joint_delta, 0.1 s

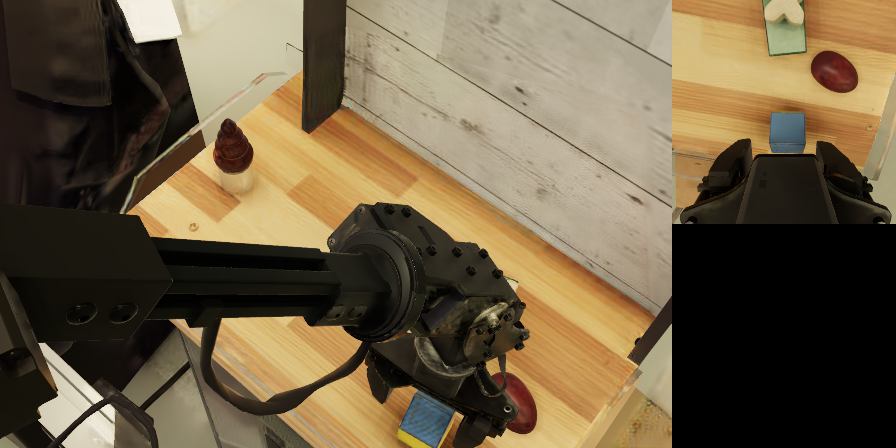R joints -19 0 42 3 50 -32, 216 -77 60, -4 2 -100, 17 -98 -3, 50. Camera 32 -161 587, 40 35 -84, 66 -75 0

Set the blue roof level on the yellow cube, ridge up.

R498427458494597508501
